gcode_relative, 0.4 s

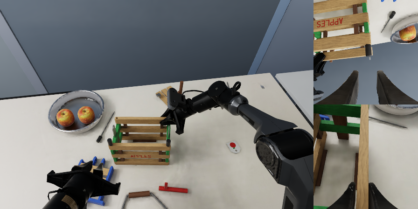R 441 -61 131, 8 74 -67, 99 -11 0, 12. L 236 145 232, 77 -14 -62, 25 96 9, 23. Camera 0 7 746, 65 -7 -76, -10 -99 0

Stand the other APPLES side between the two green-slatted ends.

T1 G91 G1 X0.0 Y0.0 Z0.0 A0.0 B0.0 C0.0 S0.0
T2 G91 G1 X0.0 Y0.0 Z0.0 A0.0 B0.0 C0.0 S23.1
